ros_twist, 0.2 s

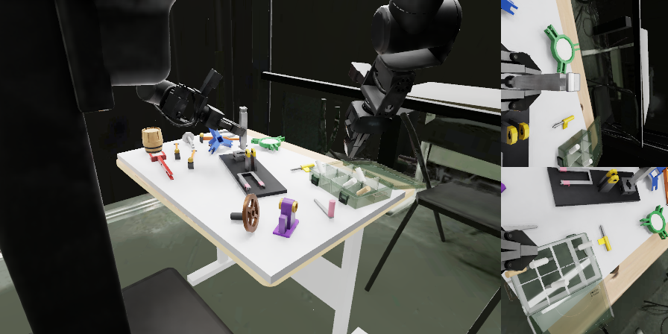R 364 -296 138, 14 40 -91, 85 -52 -10, 0. L 311 76 111, 81 -30 -50, -35 -94 0, 20. Camera -279 -695 402, 59 71 -40, 77 -64 0

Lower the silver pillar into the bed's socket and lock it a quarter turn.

right_twist: {linear: {x: 0.000, y: 0.000, z: 0.000}, angular: {x: 0.00, y: 0.00, z: 0.00}}
right_gripper: {position: 0.000}
left_twist: {linear: {x: -0.007, y: 0.007, z: -0.039}, angular: {x: -0.03, y: -0.04, z: 0.00}}
left_gripper: {position: 0.000}
